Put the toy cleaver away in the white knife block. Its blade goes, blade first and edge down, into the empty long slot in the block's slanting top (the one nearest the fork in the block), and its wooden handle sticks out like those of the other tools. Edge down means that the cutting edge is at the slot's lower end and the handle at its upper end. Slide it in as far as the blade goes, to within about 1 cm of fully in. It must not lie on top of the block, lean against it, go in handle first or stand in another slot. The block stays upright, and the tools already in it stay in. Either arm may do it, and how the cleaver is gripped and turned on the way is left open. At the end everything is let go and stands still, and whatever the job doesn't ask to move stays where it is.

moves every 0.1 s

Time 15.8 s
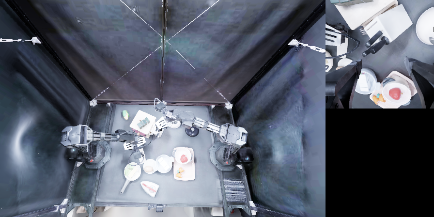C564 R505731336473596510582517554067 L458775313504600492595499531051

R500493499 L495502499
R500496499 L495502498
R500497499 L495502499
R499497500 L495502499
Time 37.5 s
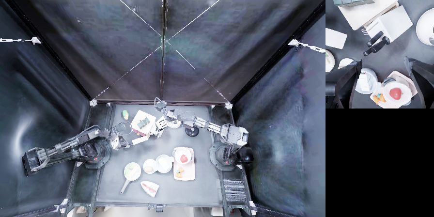C564 R505729336472595511582518554067 L446739304575565485464558573014

L515462508477474499490
L518463509477475499490
L522465511476475499490
L525467512476475499490
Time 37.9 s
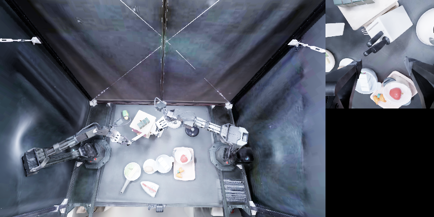C564 R505729336472595511582518554067 L450730306578562490446574539014

L528470514475474499490
L530472515475474500490
L532474518475474499490
L533474520475475498490
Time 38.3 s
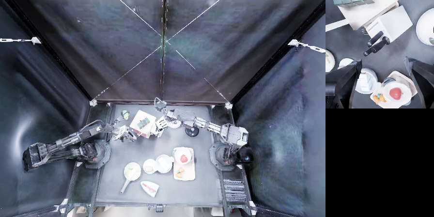C564 R505729336472595511582518554067 L458722309579561496439578490014

L532476522475474498490
L532477523475474498490
L530479521478477497490
L529481519480480496490
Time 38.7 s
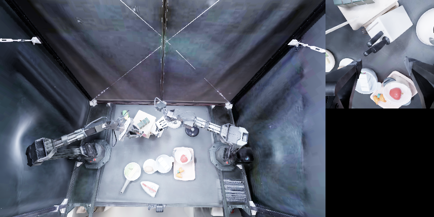C564 R505729336472595511582518554067 L469717317579561502452565441014

L525484517485484496490
L521486514488486496490
L517489510492490496490
L513490506495494497490
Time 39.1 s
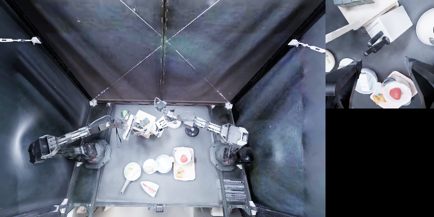C564 R505729336472595511582518554067 L474715320580560505464555424014

L510491504498497497490
L507490503
L506489502501500497490
L506490502
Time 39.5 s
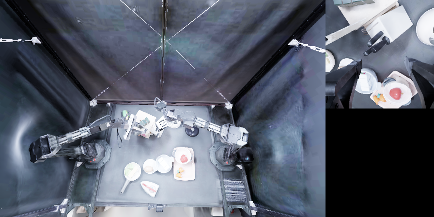C564 R505729336472595511582518554067 L475715321580559505466553423014

L506490501
L506490503502500498490
L505490502502500498490
L505490502502500498490
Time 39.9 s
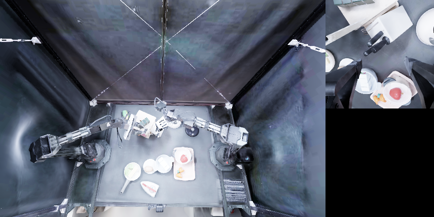C564 R505729336472595511582518554067 L475715321580560505466553422014

L505490501502501498490
L505490501502501497490
L506489501502501497490
L505489502502500497490
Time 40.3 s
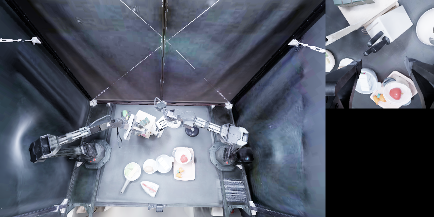C564 R505729336472595511582518554067 L475715321580560505466553422014

L505491502
L505490502502500497490
L505490502
L505491501
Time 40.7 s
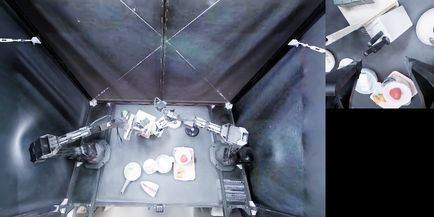C564 R505729336472595511582518554067 L475715321580559505466553422014

L505491501
L505491502
L505492501
L505491501
L505491501
L504491502
L508493502502502498490
L513495502503503497490
L514496503503503497490
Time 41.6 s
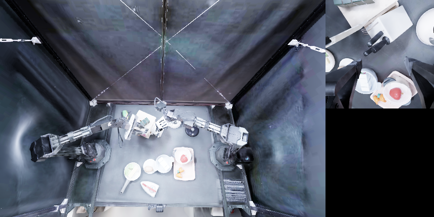C564 R505729336472595511582518554067 L476716321580559504464554423014

L514495503503503497490
L512494503503502497490
L511492503502501496490
L509491503502501497490
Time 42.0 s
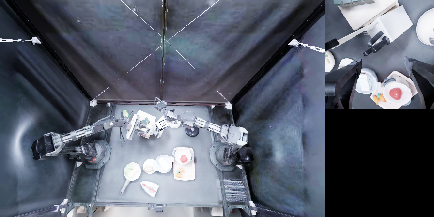C564 R505729336472595511582518554067 L479717321581559503463554424014

L508491502502501497490
L507491502502501497490
L506490502502501497490
L505491503502500498490
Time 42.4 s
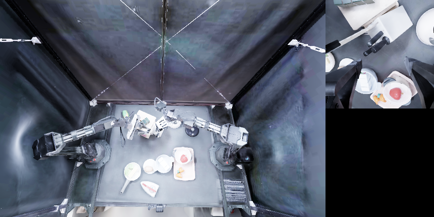C564 R505729336472595511582518554067 L479718321581558502463555425014

L505490503502500498490
L505491503502500498490
L505490502502500498490
L505490502502500497490
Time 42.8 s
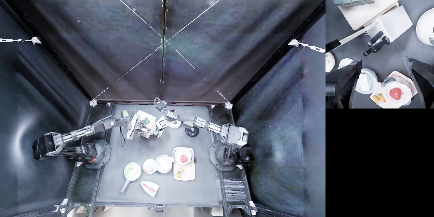C564 R505729336472595511582518554067 L479718321581558502463555425014

L505491502502500497490
L505490502502500497490
L505491502502501498490
L505491501
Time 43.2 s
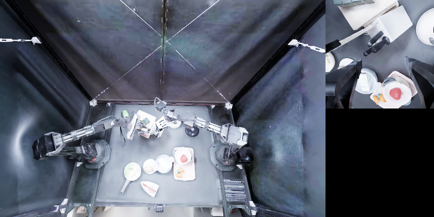C564 R505729336472595511582518554067 L479718321581558502463554425014

L505491502502501498490
L505490503502500498490
L505491503502500498490
L505490503502500497490
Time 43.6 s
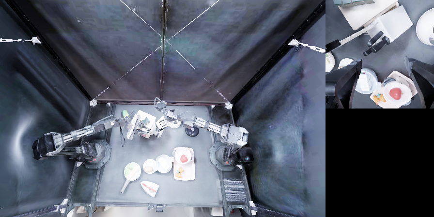C564 R505729336472595511582518554067 L479718321581558502463555425014

L505490502502500497490
L505490503502500497490
L504491502502500498490
L504491502502500498490
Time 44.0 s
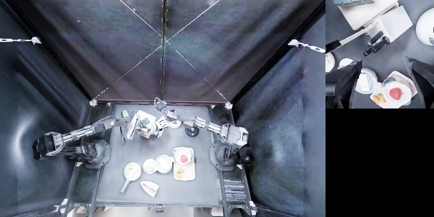C564 R505729336472595511582518554067 L479718321581558502463555425014

L504491502502500498490
L504491502502500498490
L505490502502500497490
L506490502502500497490
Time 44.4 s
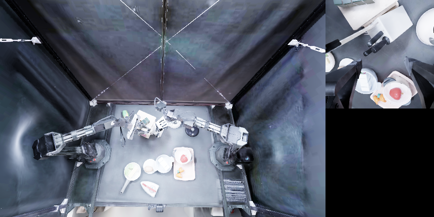C564 R505729336472595511582518554067 L479718322581558503463555425014

L506490503
L506491502
L506491502502501498490
L505491502502501498490
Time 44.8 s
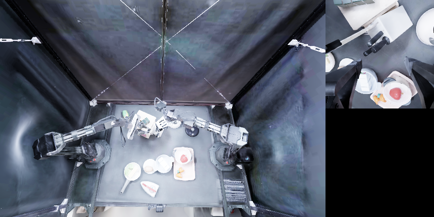C564 R505729336472595511582518554067 L480718322581558503463554425014

L505490502502501498490
L505489503502500497490
L505490502502500497490
L505490503503500497490
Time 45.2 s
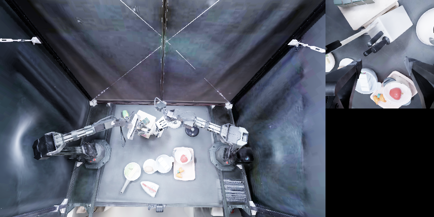C564 R505729336472595511582518554067 L480718321581558502463554424014

L505491502503500498490
L504491502502500498490
L505491502502500498490
L505490501502501498490
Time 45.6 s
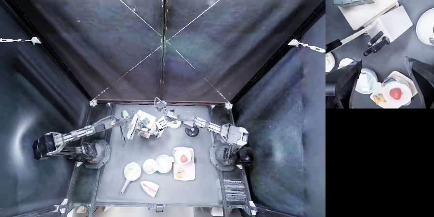C564 R505729336472595511582518554067 L480718322581558503463555425014

L505490501502501497490
L505491501
L505490502502500497490
L505491502
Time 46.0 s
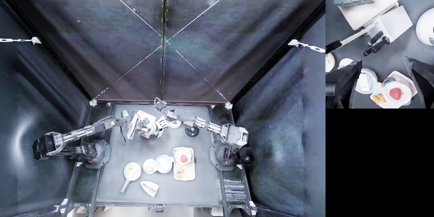C564 R505729336472595511582518554067 L480717322581558502463555425014

L504491503
L504491502
L504491502
L506495504
L508498506502500499490
L508500508503499500490
L508500508503499500490
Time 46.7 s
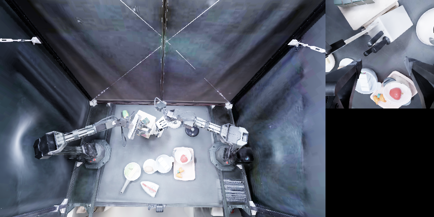C564 R505729336472595511582518554067 L481719322581559503463555425014

L507497507503499499490
L505497506
L504496505
L504496505
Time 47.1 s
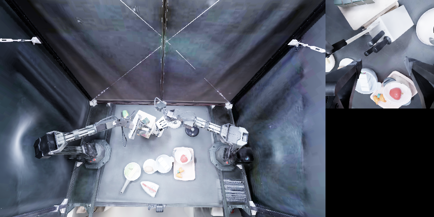C564 R505729336472595511582518554067 L481719323581558504463555425014

L504496505
L504496505
L504496504
L504497504
L504496504
L504496505
L504497505
L504496505
L504496504
L503490504503500497490
L501484503504500496490
L501482504504499495490
L501480505505499495490
L502484505504499496490
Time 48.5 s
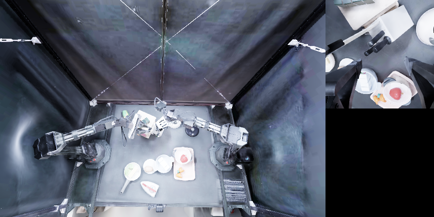C564 R505729336472595511582518554067 L481717323582557505465558426014

L502488504503500497490
L502489504502499497490
L503488504502499497490
L503489504502499497490
L502490504502500497490
L503489504502499497490
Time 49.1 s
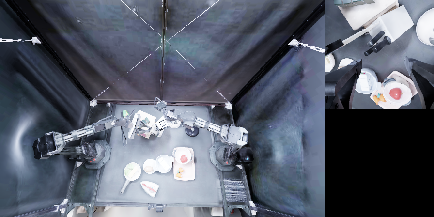C564 R505729336472595511582518554067 L481716323583556505465558427014

L502490504502499497490
L502490503502499498490
L502490503502500498490
L502490503502500498490
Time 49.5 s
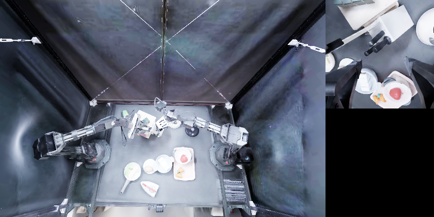C564 R505729336472595511582518554067 L481716323582556506465558426014

L503489503502500497490
L503489504502500497490
L503489504503500497490
L502490503503499497490
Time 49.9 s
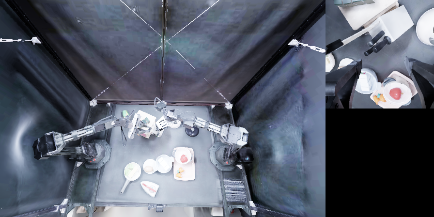C564 R505729336472595511582518554067 L481716323583556505465558426014

L503490504503499497490
L502491503502500498490
L502491502
L503491502
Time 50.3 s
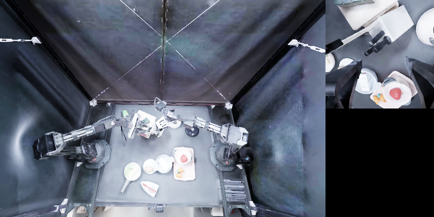C564 R505729336472595511582518554067 L481716323583556505465558427014

L503490503502499497490
L503491504502499498490
L503491504502499498490
L503490503502500498490
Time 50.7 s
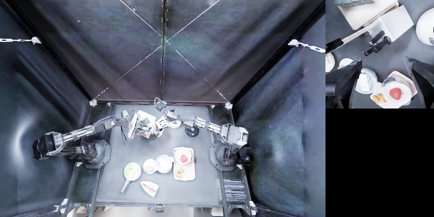C564 R505729336472595511582518554067 L481716323583556506466559427014

L503490502502500497490
L503490502502500497490
L503490503502500497490
L503491502502500498490
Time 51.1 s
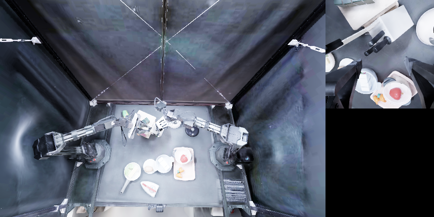C564 R505729336472595511582518554067 L481716323583556506466559427014

L503491503502500498490
L503490503502500498490
L502491503502500498490
L503491504502499497490
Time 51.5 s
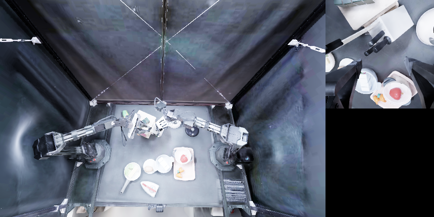C564 R505729336472595511582518554067 L481716323583556506465558427014

L503490503502499497490
L503490503502500498490
L502491503
L503492502
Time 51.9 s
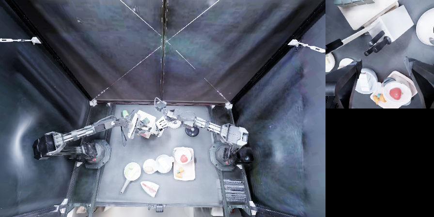C564 R505729336472595511582518554067 L481716323583556505465558427014

L503490503502499497490
L503489504502499497490
L503490503502499497490
L503492502
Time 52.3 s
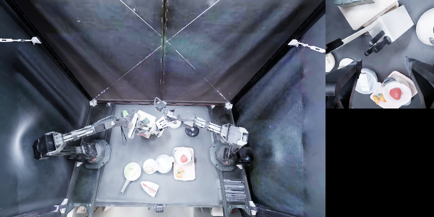C564 R505729336472595511582518554067 L481716323583556506466559427014

L503490502
L502491502
L502491502
L503496503501500499490
L505500503501501500490
L505504503501501501490
